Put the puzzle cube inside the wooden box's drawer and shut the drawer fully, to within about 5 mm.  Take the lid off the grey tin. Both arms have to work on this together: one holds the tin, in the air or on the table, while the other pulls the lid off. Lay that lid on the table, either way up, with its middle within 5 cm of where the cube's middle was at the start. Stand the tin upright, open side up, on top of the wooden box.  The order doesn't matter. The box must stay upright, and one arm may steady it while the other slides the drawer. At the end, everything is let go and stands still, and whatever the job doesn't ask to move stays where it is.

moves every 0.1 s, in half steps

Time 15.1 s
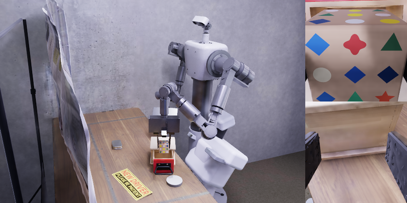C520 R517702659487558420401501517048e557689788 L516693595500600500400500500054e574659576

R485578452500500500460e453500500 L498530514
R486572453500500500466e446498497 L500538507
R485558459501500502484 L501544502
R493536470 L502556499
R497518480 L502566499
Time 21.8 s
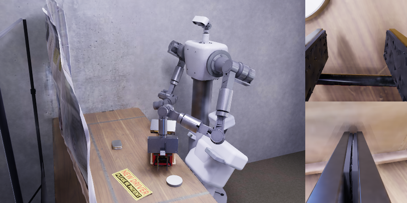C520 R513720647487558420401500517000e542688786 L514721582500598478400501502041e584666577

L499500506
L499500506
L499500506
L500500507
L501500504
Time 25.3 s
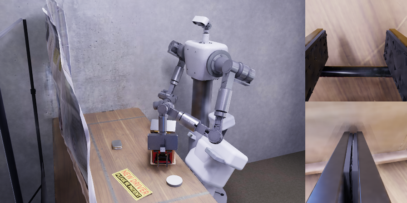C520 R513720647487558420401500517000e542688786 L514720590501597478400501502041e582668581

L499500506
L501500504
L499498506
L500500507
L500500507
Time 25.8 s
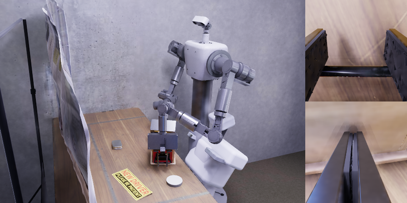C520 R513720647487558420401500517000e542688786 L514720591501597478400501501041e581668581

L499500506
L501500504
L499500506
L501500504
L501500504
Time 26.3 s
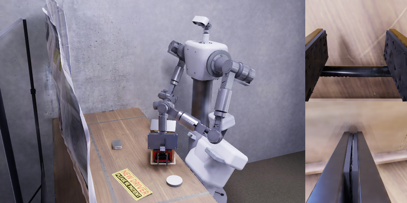C520 R513720647487558420401500517000e542688786 L514720592500597478400501501041e581668582

L499500506
L499500506
L502500506
L501500504
hold
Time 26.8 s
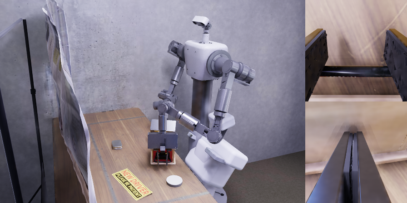C520 R513720647487558420401500517000e541688787 L514720593500597478400501501041e581668582

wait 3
R502488516 L499496488
R505478534 L500492473
R480460540 L500448483
R452446540 L500406497500502500500
R421434528e419488512 L496390518503514500540
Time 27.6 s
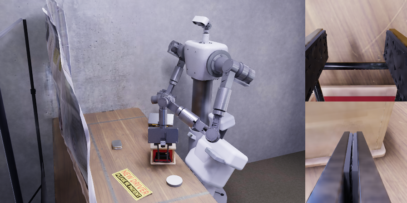C520 R508709654487558420401501516000e536688790 L515708592501598479400502504050e577664580

R401434518e400476502 L494390529504524502540
R387446516505496504500 L495400534506530501535
R390460516511492505500 L495410534504530499514
R385486520522486506540 L496438525503522500500
R381508520530480508540 L496462515503514500500
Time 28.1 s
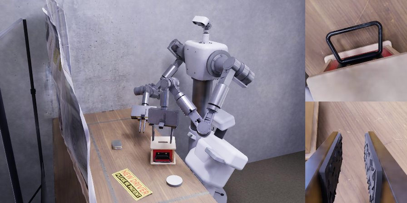C520 R483700658491565425401497510015e511678788 L513686599495598483403500526094e566656580

R377518521534478510540 L499482506e494476482
R378520520535478511540 L498494501e502478476
R387524518533478511540
R396528517530480508522
R421540514518490504506
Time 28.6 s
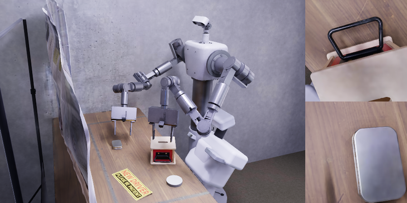C520 R449709665497585448402488486093e488654775 L514684600496599484404501529094e566653577

R446548507506496501500 Le504488485
R469544505e511496482 Le503484480
R484528502e514502485
R496512498
R498504501
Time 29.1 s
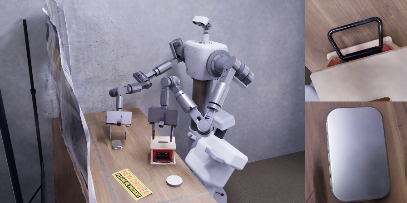C520 R443717666498586449402489484093e488650771 L514684600496599484404501529094e566651575

hold
hold
hold
hold
hold
R490514500 L493498508500512503486
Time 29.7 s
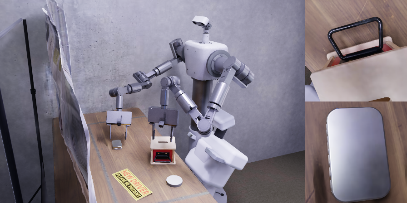C520 R442717666498586450402489484093e489650771 L514684601495599484405500531090e566650575

R482530499 L488498514500524503486
R489538498 L471496531498550504495
R498540497 L457492546499574506500
R502530499 L450490557499588508500
R502514499 L447488559499594508500
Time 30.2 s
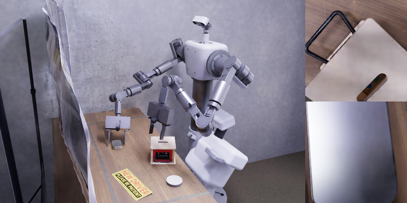C520 R440726666498586450402489484093e490649768 L504683612481598491441497581082e564645572

R500506500501502502460 L447488559499594508500
R500502500501502502460 L445488560499594508500
R502500499500500500460 L446488562498594507500e480484507
R500500500500500500460 L446488562499594508500e476488515
R500500500500500500460 L447490563500594507500
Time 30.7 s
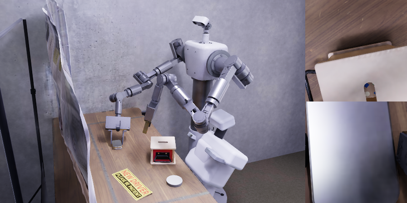C520 R440726666497587450402488485065e490649768 L490680628475596510529497596082e559639572

R500500500500500500460 L448488561500594507500
L453488554499582506500
L460490547499568506500e461492538
Re510502493 L474492532501546504500e472506536
Re510502493 L487496522501526502500
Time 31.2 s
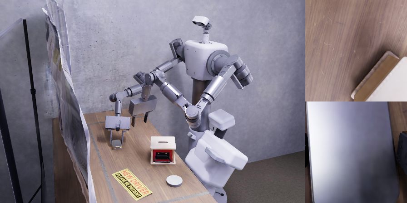C520 R440726666497586450402487485065e491650767 L480678640481595525580501560082e551634578

L493498510500512500500
L498500504
hold
hold
hold
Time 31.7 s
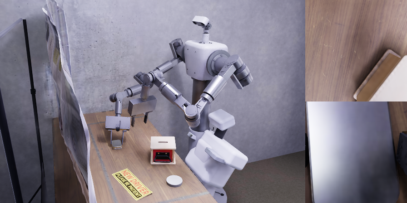C520 R440726666497586450402488485065e491650767 L479678640482595525582500558082e550634578

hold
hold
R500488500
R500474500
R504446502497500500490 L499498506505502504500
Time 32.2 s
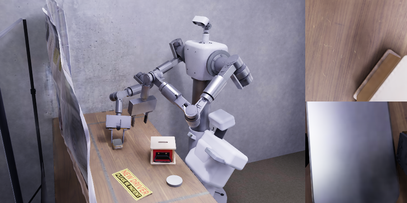C520 R442722665498586450402488485065e491651769 L479678640481595526582501557082e551635578

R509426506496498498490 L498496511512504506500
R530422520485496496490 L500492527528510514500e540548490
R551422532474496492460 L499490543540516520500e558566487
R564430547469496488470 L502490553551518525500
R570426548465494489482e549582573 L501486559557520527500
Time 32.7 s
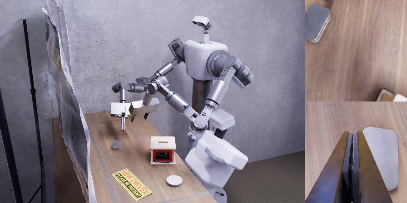C520 R453700672505574433402491483000e493663783 L478674651472576558589499545082e562647576

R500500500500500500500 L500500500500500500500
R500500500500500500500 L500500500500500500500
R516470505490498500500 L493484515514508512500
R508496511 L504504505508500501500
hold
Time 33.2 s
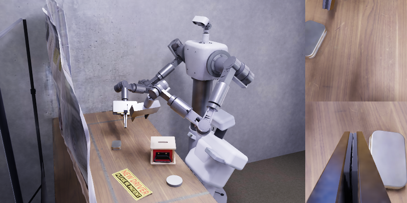C520 R455699673506572431402491483000e496668786 L479674653471572563590499543082e566651575

hold
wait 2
R491506494500502497540
R480514490500504497540
R472520486500508497540
R468524484499510496540
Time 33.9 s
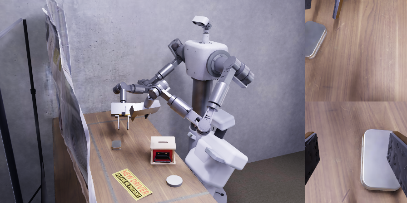C520 R451702671505572430401493487062e496666784 L479674653471572563590499543082e566651575

R464530482499508496540
R464534482499508496522
R466542480500506497506
R467552482
R475540486
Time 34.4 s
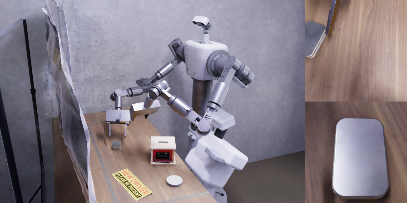C520 R442714667503572431400496491093e494661779 L479674653471572563590499543082e566651575

R485524489
R492510496
hold
hold
hold
R498514491498500501494
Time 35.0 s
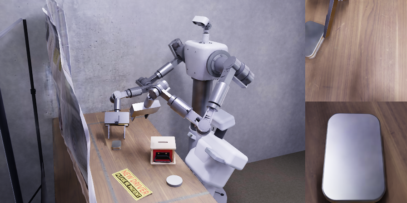C520 R440717666503572430400496492092e493660777 L479674653471572563590499543082e566651575

R498526484498500501494
R501536487
R501540494
R502534499
R502526499
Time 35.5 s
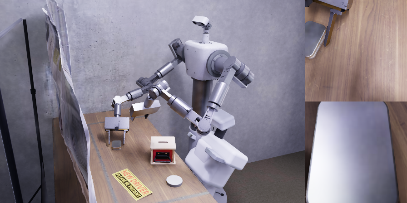C520 R440726664503571430400495491088e494658775 L479674653471572563590499543082e566651575

R500514500
R500504500
R500500500500500500460
R500500500500500500460
R500500500500500500460
